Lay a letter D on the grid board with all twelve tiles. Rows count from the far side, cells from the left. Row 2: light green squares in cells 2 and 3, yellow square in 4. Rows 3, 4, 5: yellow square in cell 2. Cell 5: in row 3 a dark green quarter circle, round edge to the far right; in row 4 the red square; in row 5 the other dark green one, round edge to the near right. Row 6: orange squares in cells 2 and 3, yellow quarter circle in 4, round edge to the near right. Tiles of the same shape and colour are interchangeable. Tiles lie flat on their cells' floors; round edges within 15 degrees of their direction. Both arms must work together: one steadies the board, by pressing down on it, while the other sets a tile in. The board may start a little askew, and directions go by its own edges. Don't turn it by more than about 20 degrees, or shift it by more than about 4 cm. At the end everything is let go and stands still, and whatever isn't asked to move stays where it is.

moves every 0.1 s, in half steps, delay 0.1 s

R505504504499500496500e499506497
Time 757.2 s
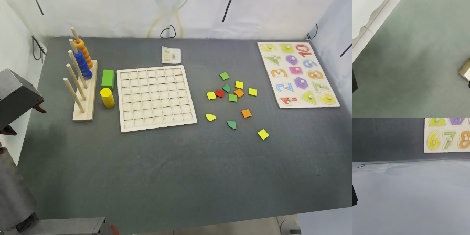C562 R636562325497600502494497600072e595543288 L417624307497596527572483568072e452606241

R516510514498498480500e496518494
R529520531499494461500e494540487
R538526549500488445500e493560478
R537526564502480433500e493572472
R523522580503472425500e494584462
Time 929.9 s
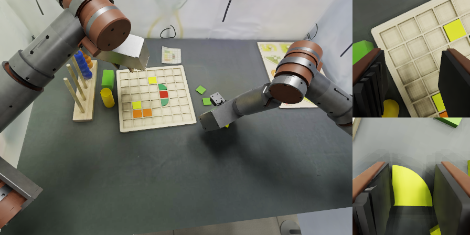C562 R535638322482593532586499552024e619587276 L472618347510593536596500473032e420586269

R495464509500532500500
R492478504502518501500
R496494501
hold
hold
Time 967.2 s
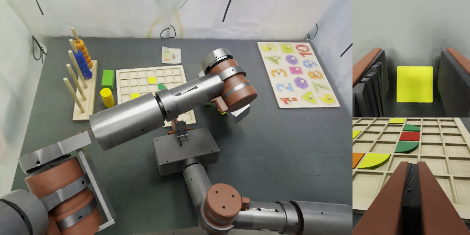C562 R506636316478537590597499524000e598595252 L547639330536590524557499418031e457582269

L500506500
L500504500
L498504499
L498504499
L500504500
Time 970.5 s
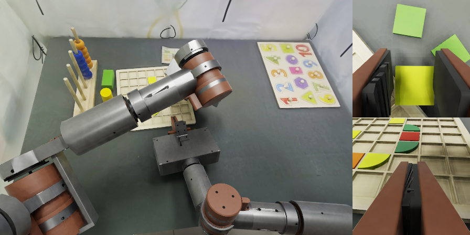C562 R506636316478537590597499524000e598595252 L514635341516591537593499462025e444588266

L311508538502426501500e427530479
L328500525504434501500e435524480
L359496515506448502500e446518484
L418498505504470501500e468510489
L470500502502490501500e489504496
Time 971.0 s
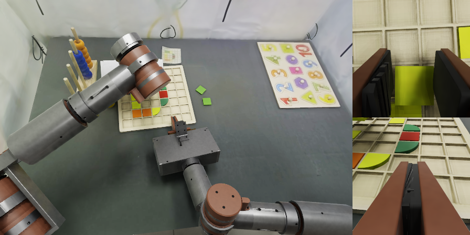C562 R506636316478537590597499524000e598595252 L474636347493590543599500515025e430594262

L496500501
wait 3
L502502501
L504504499
L503504499
L503504499
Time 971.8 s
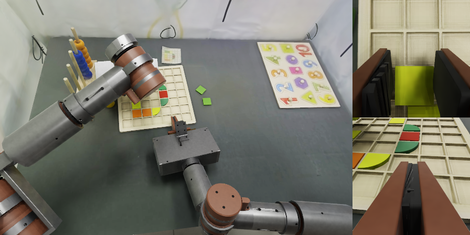C562 R506636316478537590597499524000e598595252 L474636347493590543599500516025e429594262

L504504501
L504504501
L503504499
L503504499
L504504499500498500500
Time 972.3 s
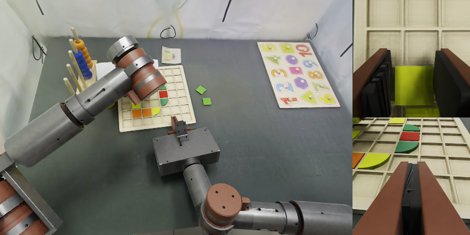C562 R506636316478537590597499524000e598595252 L474637347493590543599500516025e429595261

L504504499
L503504499
L503504499
hold
hold
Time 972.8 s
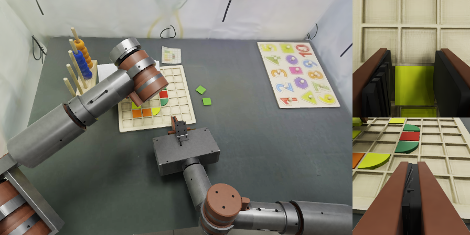C562 R506636316478537590597499524000e598595252 L475638347493590543598500517025e430595261

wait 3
L502502501
L504502499
L503502497
L503504499
hold
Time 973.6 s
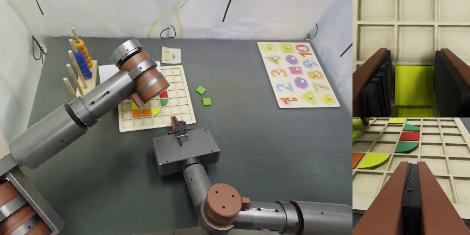C562 R506636316478537590597499524000e598595252 L476638346493590543598500517025e430595261

hold
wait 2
L500500500500500500514
L500500500500500500506
hold
hold
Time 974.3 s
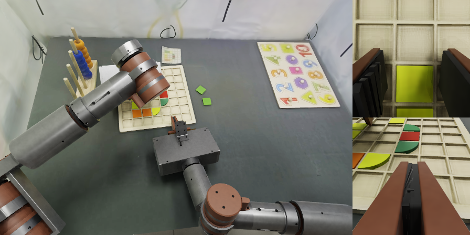C562 R506636316478537590597499524000e598595252 L476638346493590543598500517031e430595261

hold
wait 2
L500466500
L500430500
L501452503
L501488503
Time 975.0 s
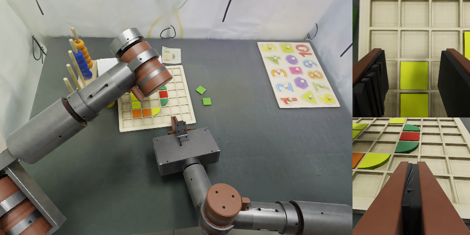C562 R506636316478537590597499524000e598595252 L476629347493590544598500517031e431593263

hold
hold
L514502503500506500500e505496504
L551510507497522501500e518488510
L596514510494542500500e533478520
L628514510494556498500e544468526
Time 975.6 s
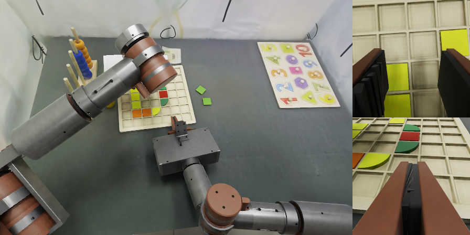C562 R506636316478537590597499524000e598595252 L487632347500591541600500500031e435590266

L641516509498562499500e549462530
L645512502500564500500e553456529
L633506500503560499500e552456527
L613500499505552498500e546458520
L584496497504538499500e537466515
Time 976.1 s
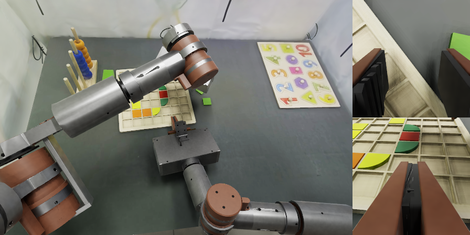C562 R506636316478537590597499524000e598595252 L523635348524590535583499445031e446581272

L549494500503520499500e524478510
L519498500500508500500e509490503
hold
hold
hold
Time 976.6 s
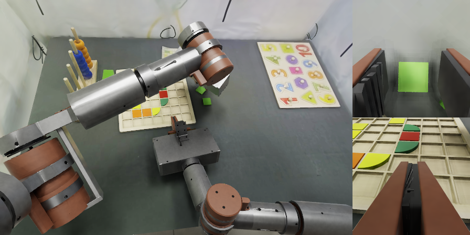C562 R506636316478537590597499524000e598595252 L530635348528590533578499437031e451577274

hold
L502508501e501502498
L501522503500504500500e501504496
L499526502e501506496
L500514500e501504498
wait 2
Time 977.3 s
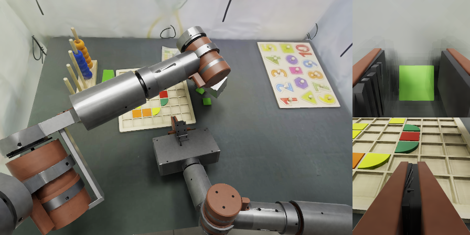C562 R506636316478537590597499524000e598595252 L530638349528590533577500436031e451577273

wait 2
L501502498
L501504498
L501504498
hold
L500504500
L500504500
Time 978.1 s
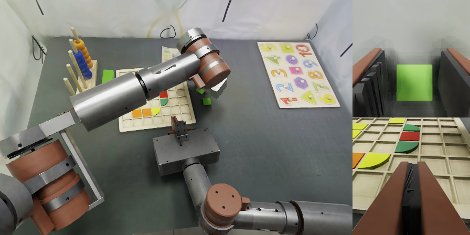C562 R506636316478537590597499524000e598595252 L530639348528590533577499436031e451578273

L499504497
L500506500
L500506500
hold
L500502500
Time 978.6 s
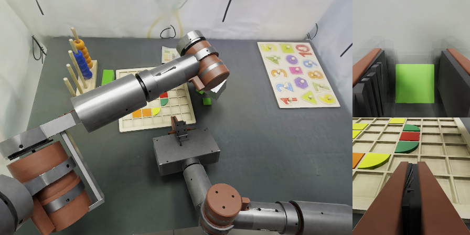C562 R506636316478537590597499524000e598595252 L530640348528590533577499436031e451578273

L500504500
L500504500
L500500500
hold
L500500500
L498498499
L499496497
hold
L501498498500500500489
L500500500500500500489
hold
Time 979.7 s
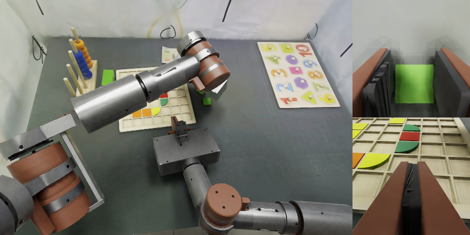C562 R506636316478537590597499524000e598595252 L531640348528590533576499436025e451578273

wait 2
L500482500500500500506
L500464500
L489460501500484500500
L480464504500468500500
L489480502500480500500
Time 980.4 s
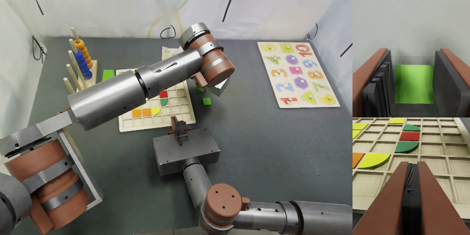C562 R506636316478537590597499524000e598595252 L528633348523590536584500445025e451577273

L498496499
hold
hold
L479504505500492500500e489508496
L420512517498470499500e465524490
L353518527496444499500e439542481
